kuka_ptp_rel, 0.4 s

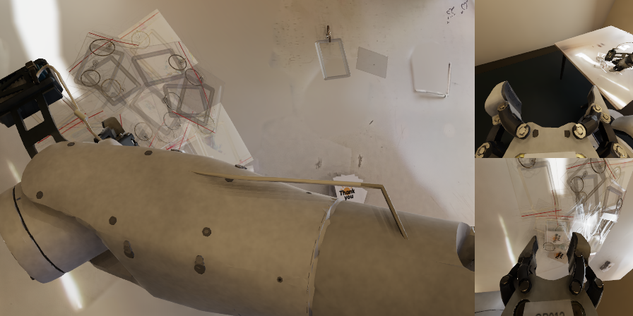R joints 34 -85 -49 -103 48 42 37, 430 -76 37, 36 -15 -92, 46 -83 31, 60. L joints 100 -57 -151 -122 0 -31 -81, 355 434 306, 88 -40 -26, -41 -91 1, 126. Camera 298 2 708, 18 -35 -92, -6 -94 35

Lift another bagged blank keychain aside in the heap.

R: PTP_REL {A1 -0.70, A2 -0.04, A3 -0.55, A4 0.14, A5 0.06, A6 0.00, A7 -1.17}
R: GRIP(34.5)
